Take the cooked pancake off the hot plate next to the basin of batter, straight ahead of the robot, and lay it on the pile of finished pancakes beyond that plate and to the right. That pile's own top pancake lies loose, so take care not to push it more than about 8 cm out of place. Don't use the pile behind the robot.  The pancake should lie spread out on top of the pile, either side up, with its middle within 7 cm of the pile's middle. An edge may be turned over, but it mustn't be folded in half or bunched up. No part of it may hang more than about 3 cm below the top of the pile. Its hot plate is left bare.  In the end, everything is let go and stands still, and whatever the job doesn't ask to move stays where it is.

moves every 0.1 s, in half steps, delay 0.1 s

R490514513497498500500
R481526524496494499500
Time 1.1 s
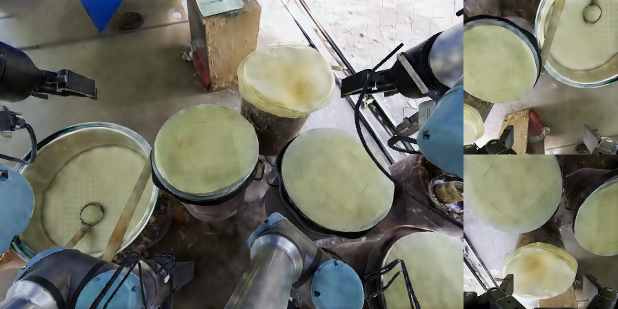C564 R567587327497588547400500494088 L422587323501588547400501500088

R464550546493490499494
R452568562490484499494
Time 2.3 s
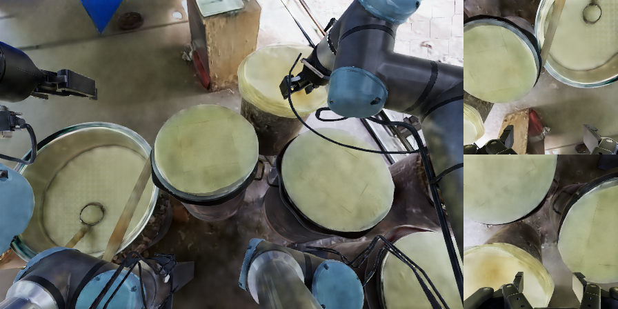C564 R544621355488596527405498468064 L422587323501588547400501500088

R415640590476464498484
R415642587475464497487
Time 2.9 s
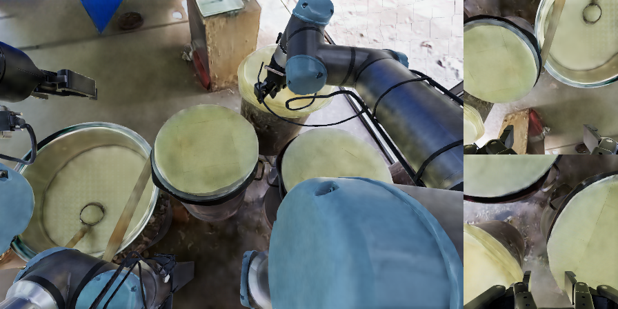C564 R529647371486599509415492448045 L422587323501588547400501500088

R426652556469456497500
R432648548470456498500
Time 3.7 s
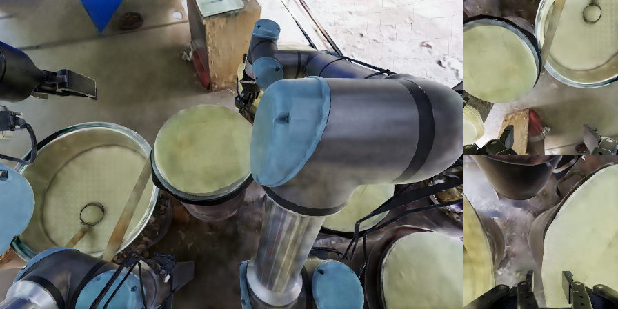C564 R515678381488598487431483430040 L422587323501588547400501500088

R496514504
R497508503
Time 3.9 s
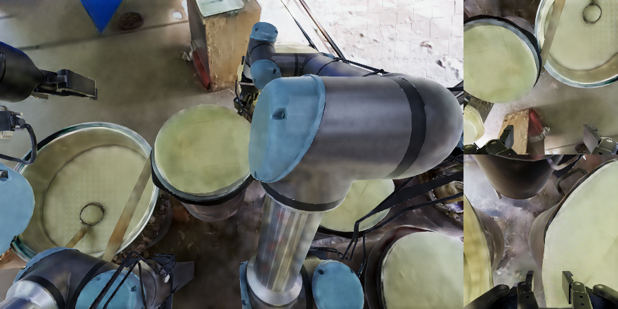C564 R514679381488598487431483430040 L422587323501588547400501500088

R499504501
hold
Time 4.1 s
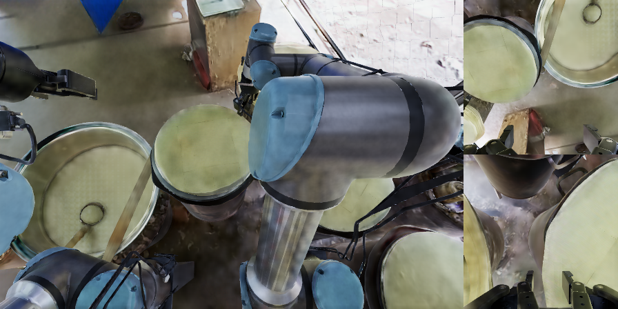C564 R514679381488599487431483430040 L422587323501588547400501500088

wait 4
R500502500
R500504500
R500506500
R499506499499502501500
R499508499
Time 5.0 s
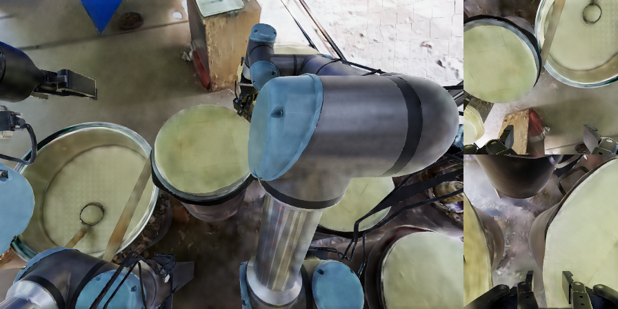C564 R514680382488599488431483429040 L422587323501588547400501500088

R499508499
R499508499
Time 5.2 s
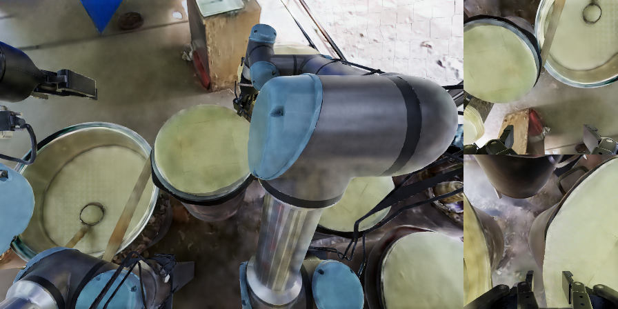C564 R514680381488598487431483430040 L422587323501588547400501500088

R500506497
R500506497
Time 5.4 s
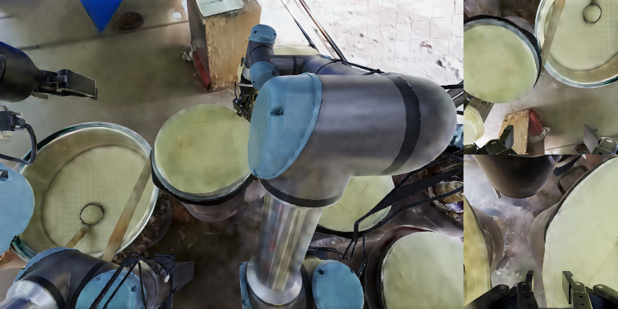C564 R514681381488598487431482430040 L422587323501588547400501500088

R500508497
R500508497
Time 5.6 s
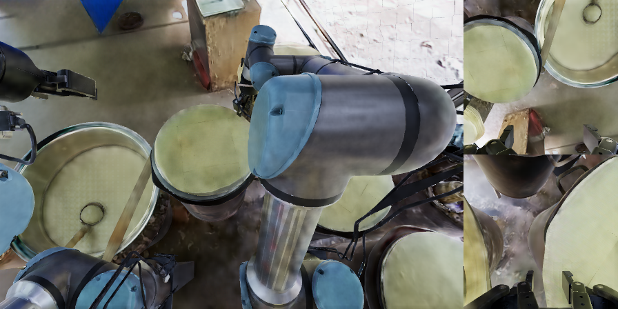C564 R514681381488598487431482430040 L422587323501588547400501500088

R500510497
R500510497
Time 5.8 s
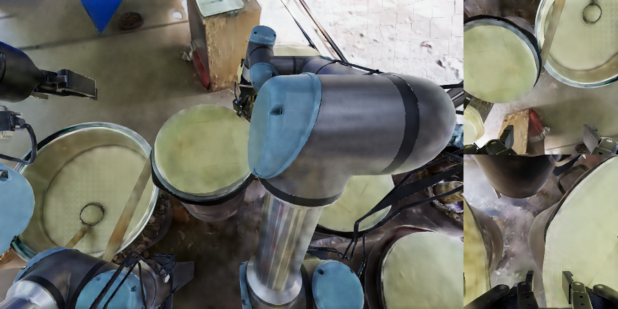C564 R514681381488598487431482430040 L422587323501588547400501500088

R500510497
R499510499
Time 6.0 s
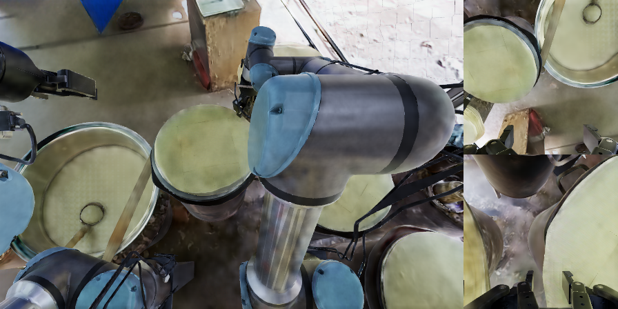C564 R514682381488598487431482430040 L422587323501588547400501500088

R499508499
R499508499
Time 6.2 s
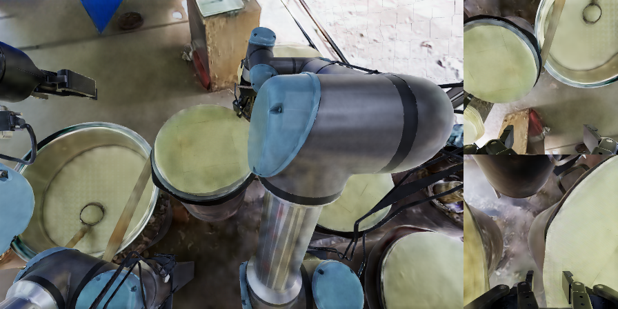C564 R514683381488598487431482430040 L422587323501588547400501500088

R499508499
R499508496
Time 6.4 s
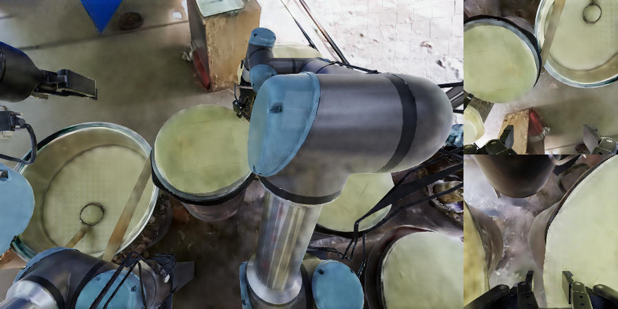C564 R514683381488598487431482430040 L422587323501588547400501500088

R499510496
R499510496
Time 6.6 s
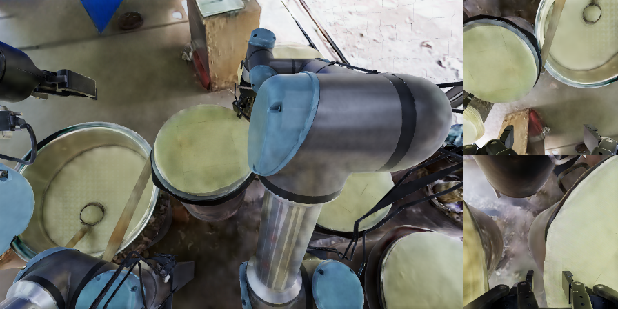C564 R514683381488598487431482430040 L422587323501588547400501500088

R497510497
R497510497
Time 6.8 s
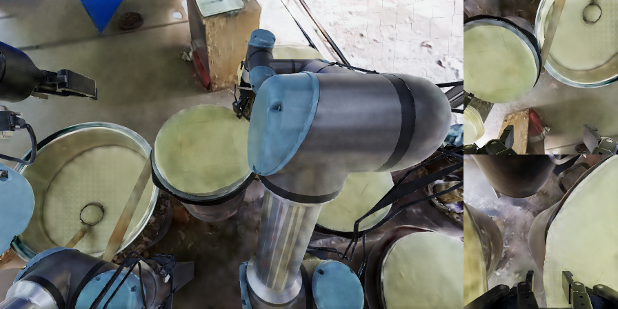C564 R514684381488598487431482430040 L422587323501588547400501500088

R499508499
R499508499
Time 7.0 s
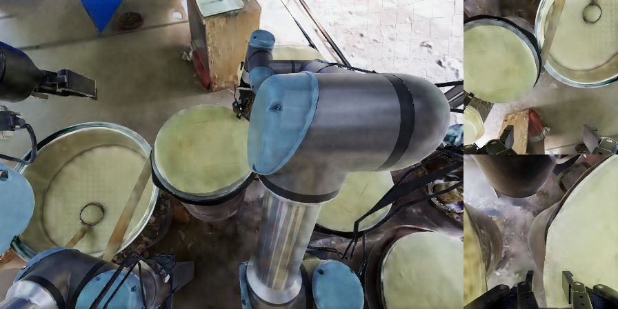C564 R513685381488598487431482430040 L422587323501588547400501500088

R499508499
R497508497
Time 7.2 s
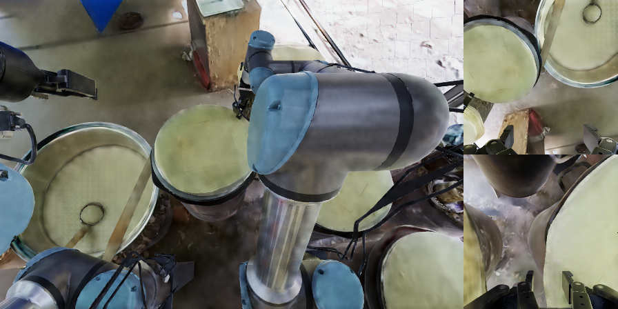C564 R513685381488598487431482430040 L422587323501588547400501500088

R499508496
R499510496
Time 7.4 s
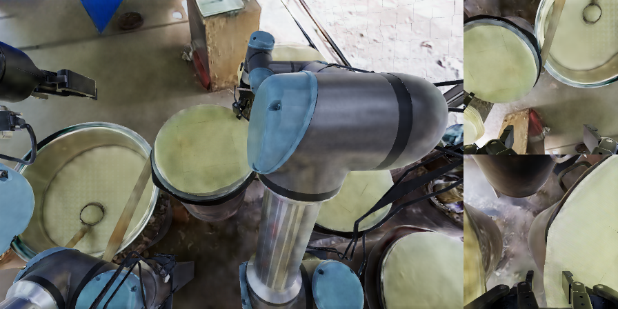C564 R513685381488598487431482430040 L422587323501588547400501500088

R499510496
R497510497
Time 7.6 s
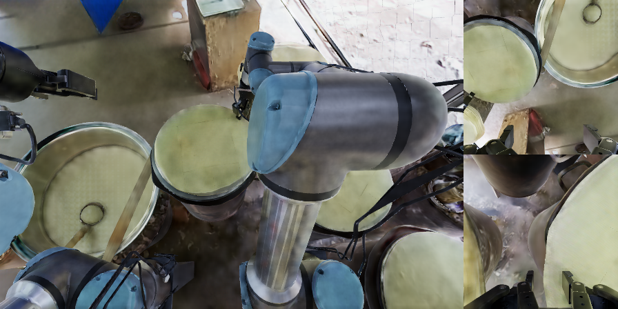C564 R513686381488598487431482430040 L422587323501588547400501500088

R497510497
R497508497
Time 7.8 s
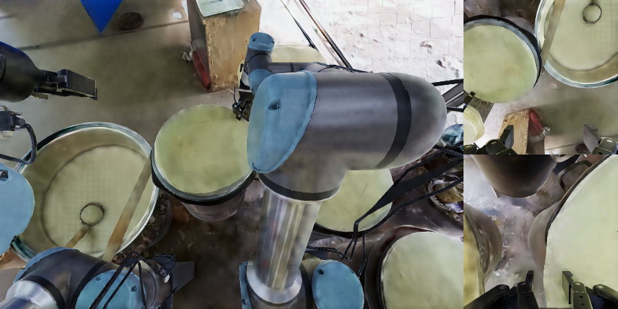C564 R513686381488598487431482430040 L422587323501588547400501500088

R499508499
R499508499
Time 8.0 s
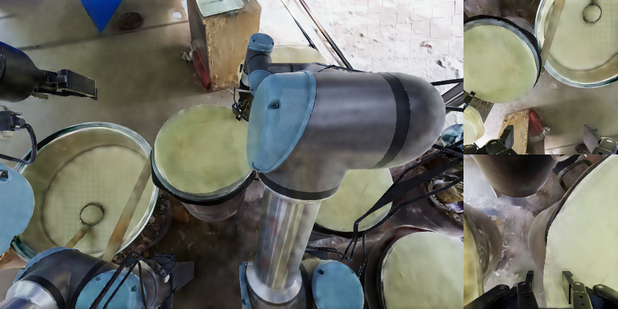C564 R513687381488598487431482430040 L422587323501588547400501500088

R499510499
R500500500
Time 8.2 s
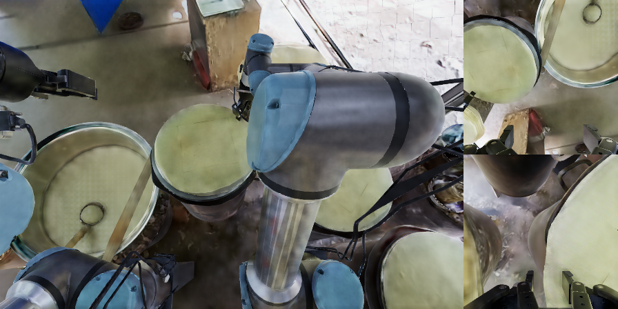C564 R513687381488598487431482430040 L422587323501588547400501500088

hold
hold
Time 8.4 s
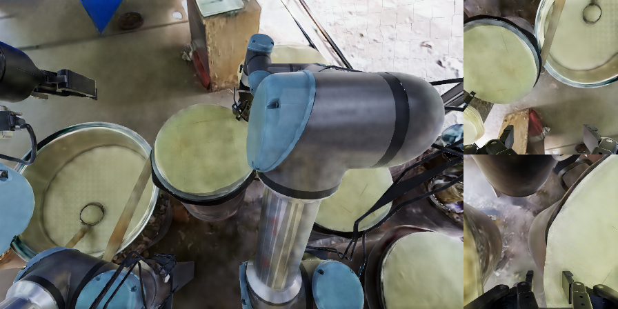C564 R513687381488598487431482430041 L422587323501588547400501500088

R501496499
R501494499
R501494499
R500496497500500500460
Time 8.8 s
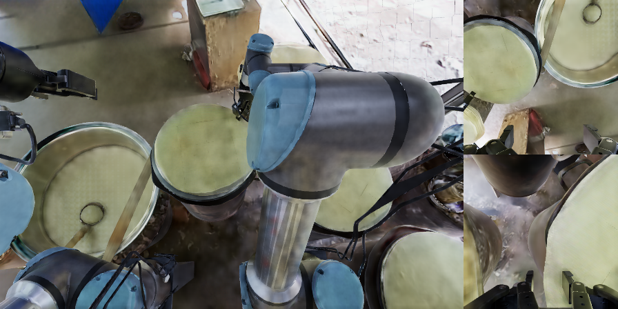C564 R513687381488598487431482430041 L422587323501588547400501500088

R501496499500500500460
R501496499500500500460
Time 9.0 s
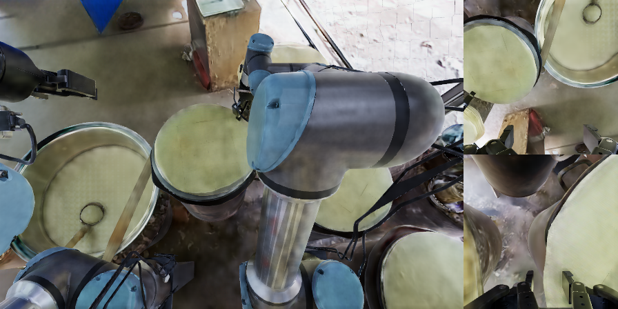C564 R513687381488598487431482430041 L422587323501588547400501500088

hold
R501498499500500500466
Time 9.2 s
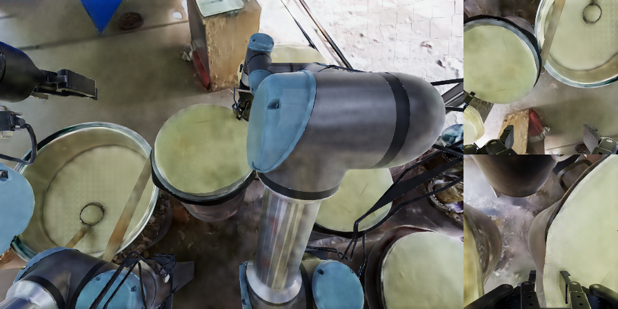C564 R513687381488598487431482430026 L422587323501588547400501500088

R501500499500500500482
R501500499500500500490
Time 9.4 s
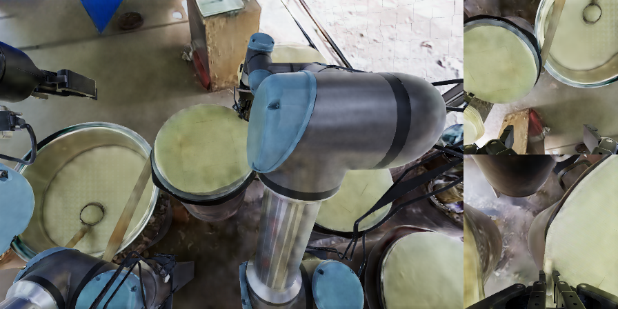C564 R513686381488598487431482430010 L422587323501588547400501500088

R500500500500500500490
R500500500500500500490
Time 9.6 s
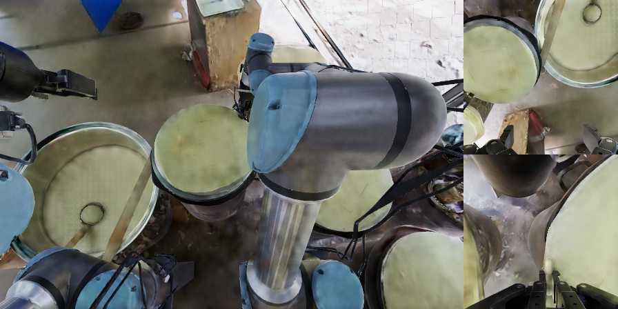C564 R513686381488598487431482430010 L422587323501588547400501500088

hold
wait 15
R500486500506500494490
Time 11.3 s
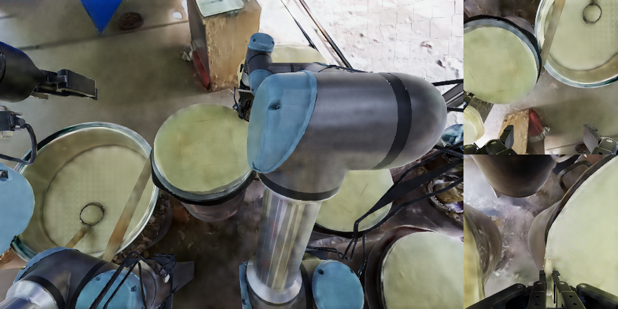C564 R513686381488598487431482430010 L422587323501588547400501500088

R500470500511500489490
R501442501520500480490
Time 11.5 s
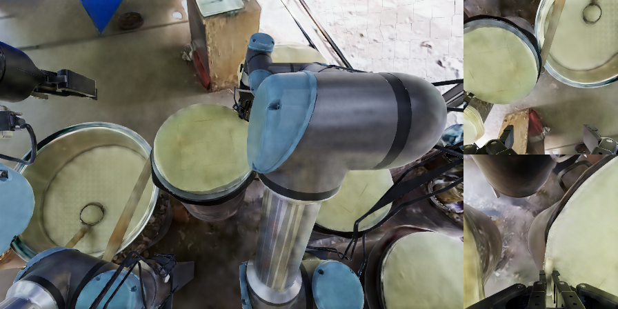C564 R513686381488599488431483430010 L422587323501588547400501500088

R503418503527500473490
R504394504534500466490
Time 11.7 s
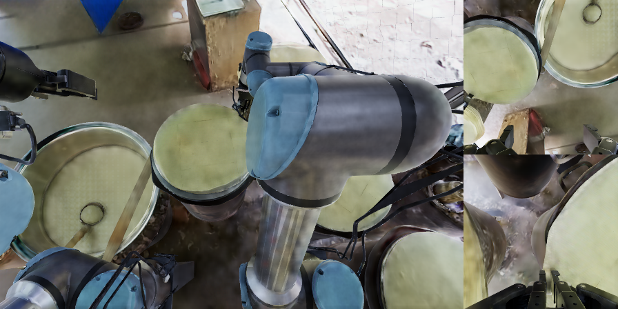C564 R513682381493599492430490429010 L422587323501588547400501500088

R506376506540500461490
R507364507544500456490
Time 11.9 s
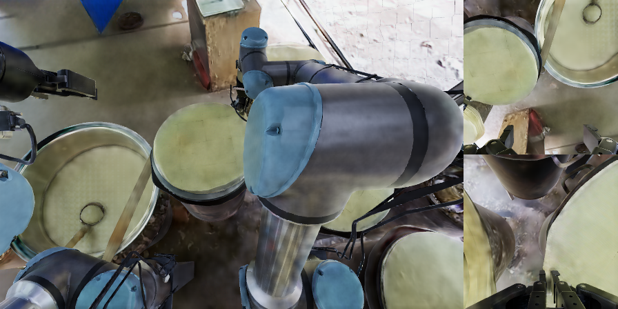C564 R514676381500600500430500429010 L422587323501588547400501500088

R508356509547500456490
R510350510548500455490
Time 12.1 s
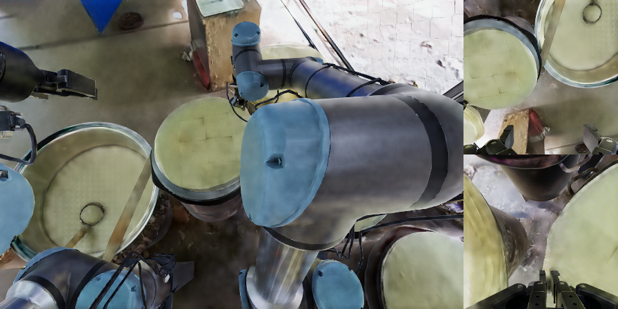C564 R514670381507600506430510429009 L422587323501588547400501500088

R511346511548500455491
R514342511547500454491
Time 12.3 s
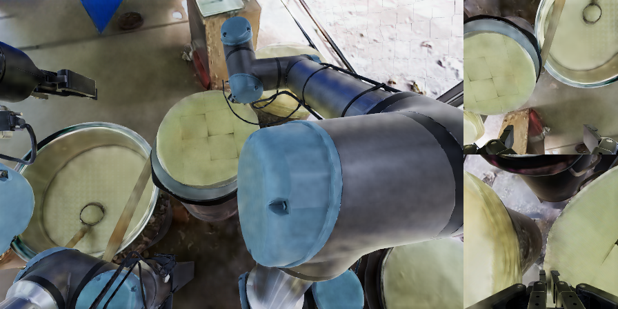C564 R515661382517597516432523431009 L422587323501588547400501500088

R517338514547500454491
R520332517547500454491
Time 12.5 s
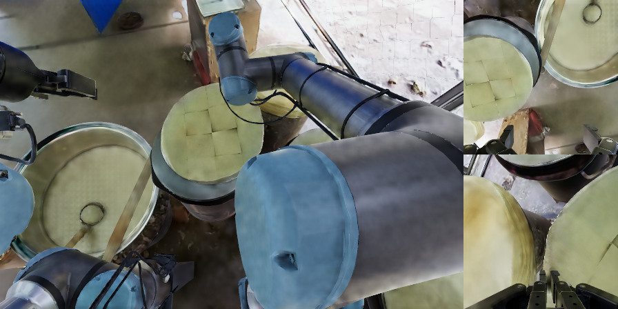C564 R515652383526593526435536433009 L422587323501588547400501500088

R523328520548500455491
R527320527548500455491
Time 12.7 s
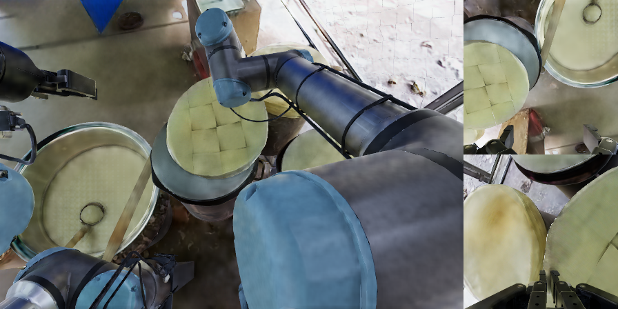C564 R517640384537585537440552439009 L422587323501588547400501500088

R531314531547500456491
R538310538541500459491
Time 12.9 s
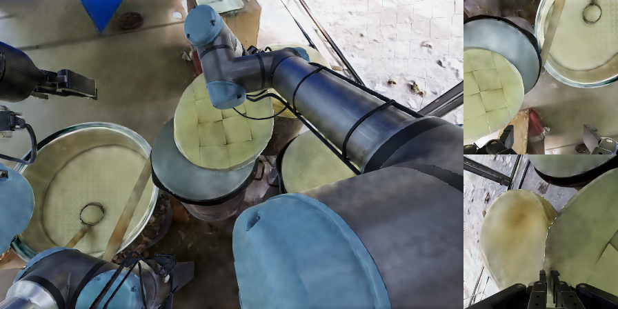C564 R518632386543580543444560443009 L422587323501588547400501500088

R542308543537500463491
R552314553530500470491
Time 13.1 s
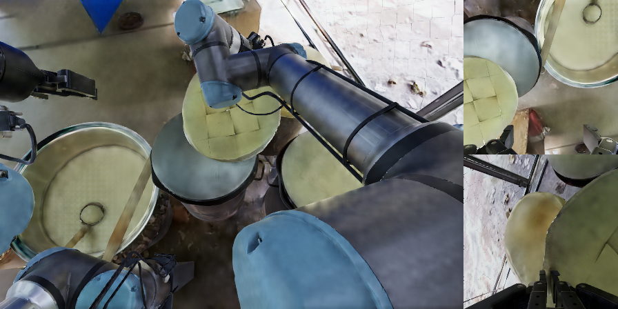C564 R521618389551569551452572450009 L422587323501588547400501500088

R560318561524500476491
R577338575517500483491
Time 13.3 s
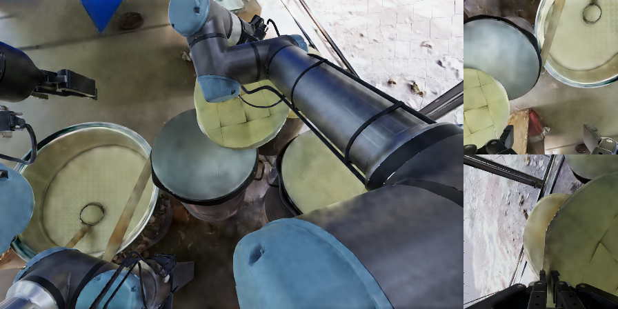C564 R524607392555563555456578455009 L422587323501588547400501500088

R591354590511500489491
R607392605507500493491
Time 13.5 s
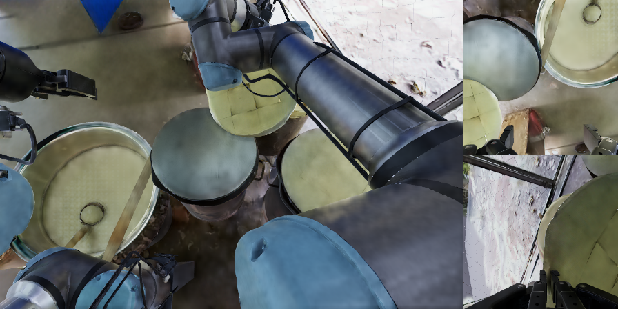C564 R527599395556560557458580457009 L422587323501588547400501500088

R620428618
R628472627501500499491
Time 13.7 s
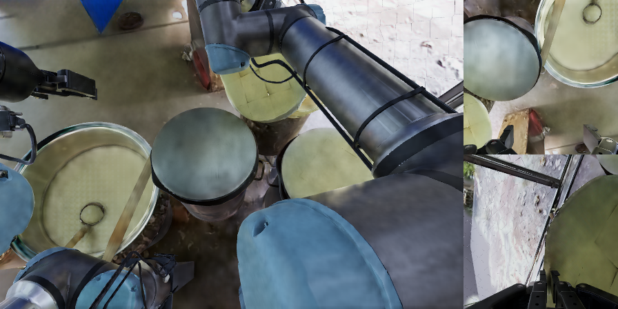C564 R533592401557558558460581458009 L422587323501588547400501500088

R631506629499500501491
R631540629
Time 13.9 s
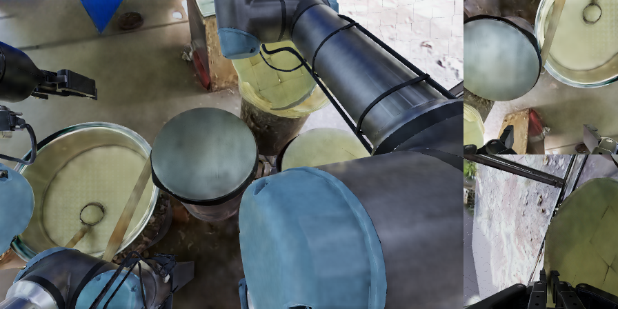C564 R542589411557558558460582458009 L422587323501588547400501500088

R629562628496500504491
R624584625494500506491
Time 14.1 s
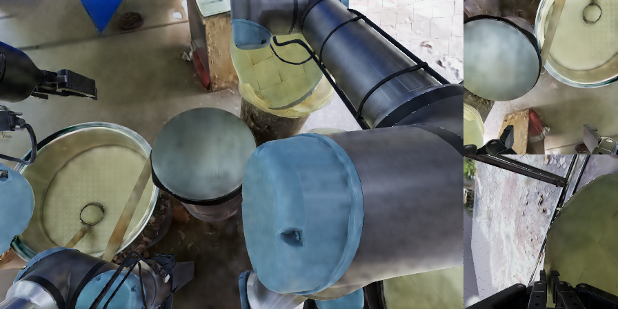C564 R548591417557558558460581458009 L422587323501588547400501500088

R620596621493500507491
R614610615490500510491
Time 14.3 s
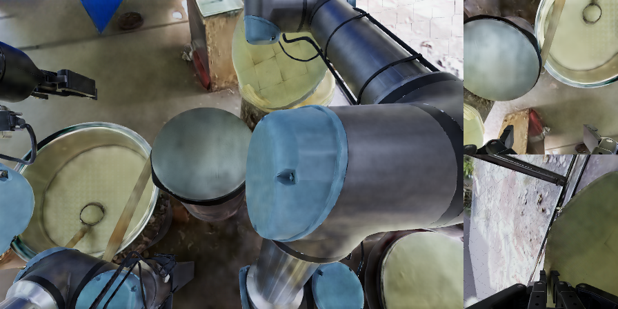C564 R556596424556560557459580457009 L422587323501588547400501500088

R613618611489500511491
R608626607487500513491
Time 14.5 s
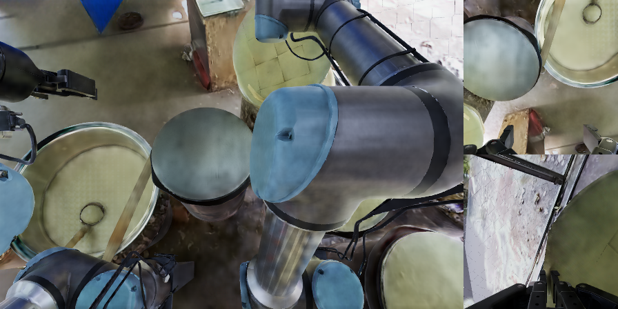C564 R564604433555562556457578455009 L422587323501588547400501500088

R605632604486500514491
R600638598483500517491
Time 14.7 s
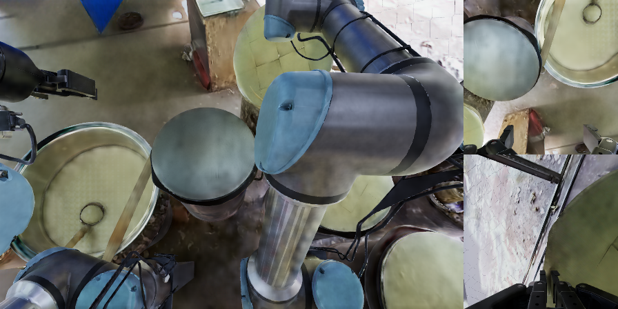C564 R569609438554564554455576454009 L422587323501588547400501500088

R597644595482500518491
R591650590479500521491
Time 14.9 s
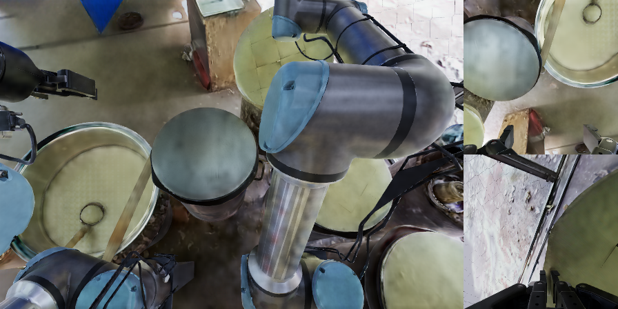C564 R575617444552568552453573451009 L422587323501588547400501500088

R589656587477500522491
R584660583474500525491
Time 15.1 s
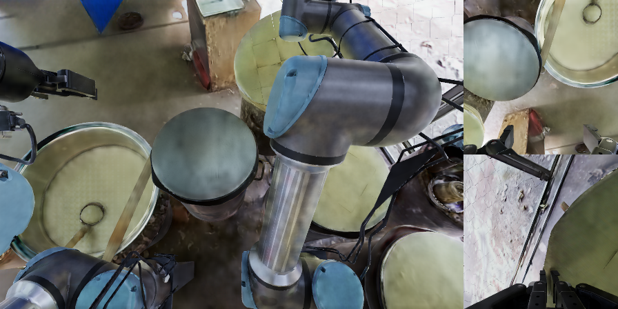C564 R581626450549572549450569448009 L422587323501588547400501500088

R582664580473500527491
R573660571473500527491
